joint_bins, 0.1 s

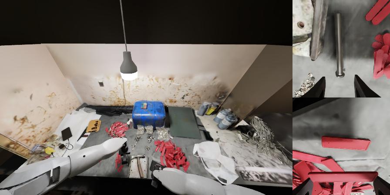R joints -22 -32 78 98 83 -9 76, 374 -45 69, 36 -17 -92, 40 92 -1, 74. L joints 42 48 -84 -85 -52 -28 53, 473 245 65, -1 1 -100, -20 98 1, 36. Torso joints -60. Base. Camera 153 61 940, 81 0 -58, 0 -100 0

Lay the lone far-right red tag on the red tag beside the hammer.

128 129 128 127 128 128 125 194 128 128 128 128 127 129 125 86 128 128 128 128
